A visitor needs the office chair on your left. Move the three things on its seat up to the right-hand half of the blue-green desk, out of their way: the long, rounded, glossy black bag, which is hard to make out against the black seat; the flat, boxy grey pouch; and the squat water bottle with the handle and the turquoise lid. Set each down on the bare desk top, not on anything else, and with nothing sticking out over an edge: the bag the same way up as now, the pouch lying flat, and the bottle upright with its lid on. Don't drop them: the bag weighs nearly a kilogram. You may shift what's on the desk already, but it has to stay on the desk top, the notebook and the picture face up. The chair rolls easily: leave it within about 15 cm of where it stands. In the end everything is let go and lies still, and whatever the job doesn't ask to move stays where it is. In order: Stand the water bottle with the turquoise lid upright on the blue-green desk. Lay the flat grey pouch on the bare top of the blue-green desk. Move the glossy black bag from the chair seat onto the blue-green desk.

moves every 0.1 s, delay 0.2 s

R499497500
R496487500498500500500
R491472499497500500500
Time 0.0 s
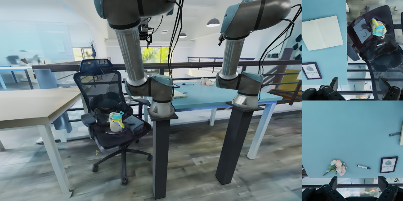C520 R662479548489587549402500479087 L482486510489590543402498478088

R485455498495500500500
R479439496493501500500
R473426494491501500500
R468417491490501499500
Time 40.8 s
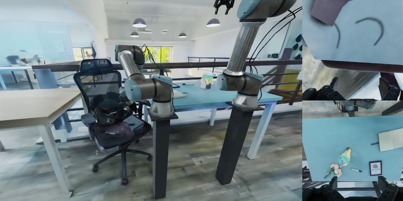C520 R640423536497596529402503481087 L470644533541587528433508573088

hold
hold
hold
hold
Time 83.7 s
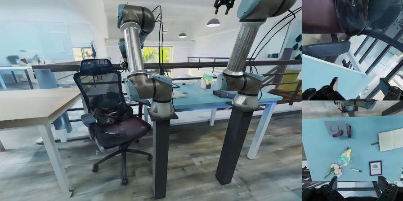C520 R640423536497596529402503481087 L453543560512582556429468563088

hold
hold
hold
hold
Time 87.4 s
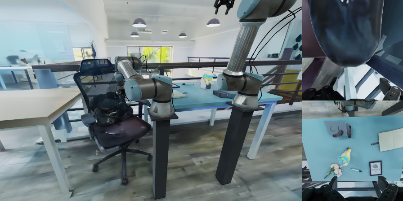C520 R640423536497596529402503481087 L429622587515592535428486568088

L506522505
L506522505499501499500
L506522505
L505523504
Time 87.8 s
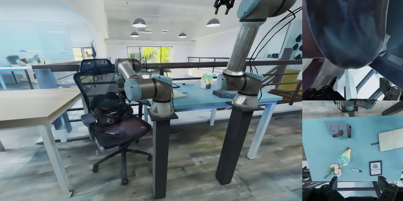C520 R640423536497596529402503481087 L430627588516592535428487568088

L505524504499501499500
L504523504
L504524503499500498500
L503524503
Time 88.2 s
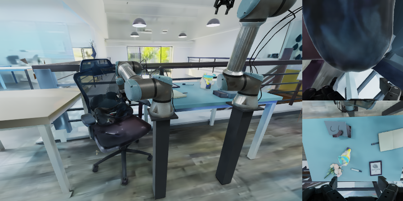C520 R640423536497596529402503481087 L431633589517593534429488569088

L503523502499499498500
L497518498499491499500
L491512494499484499500
L490507494499484500500
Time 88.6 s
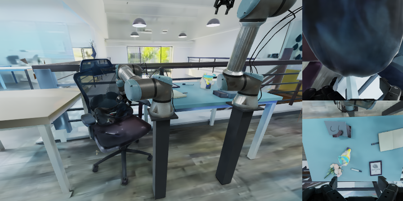C520 R640423536497596529402503481087 L432639589518593533428489568088

L491502489500484500500
L493498486500486500500
L496498487500490500500
L501497484500494500500
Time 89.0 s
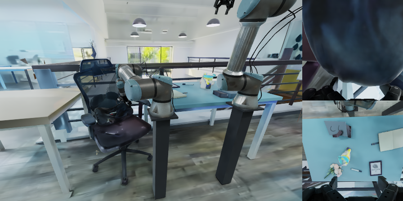C520 R640423536497596529402503481087 L430641587514593534420490560088

L505498483500498500500
L508498482
L510498481501502501500
L512498480501504501500
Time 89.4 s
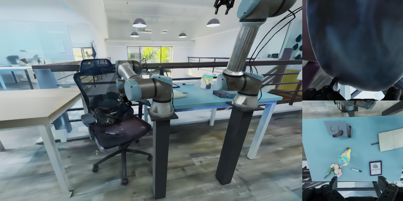C520 R640423536497596529402503481087 L430641584512593535417490555088

L513498481501505501500
L514498481501505501500
L515498481500505501500
L516498481500505501500
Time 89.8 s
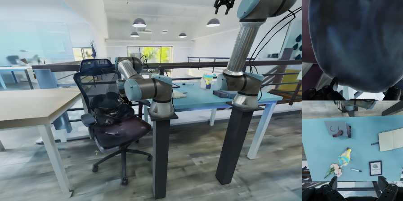C520 R640423536497596529402503481087 L433641579512593536418489557088

L516498481500505500500
L516498481501505500500
L516498481501505500500
L516498481501505500500
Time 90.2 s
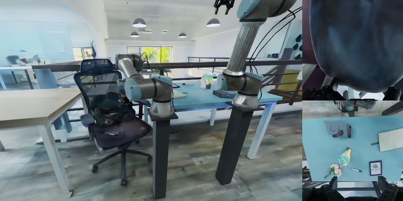C520 R640423536497596529402503481087 L436641574513593535421489560088

L515498481501505501500
L516498481501505501500
L516498481501505501500
L515498481500505501500
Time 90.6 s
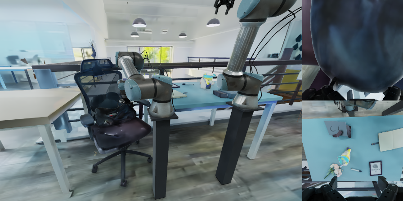C520 R640423536497596529402503481087 L440641570515592535423488563088

L515498481500505501500
L515498481500505501500
L515498482501505500500
L509495490501503500500
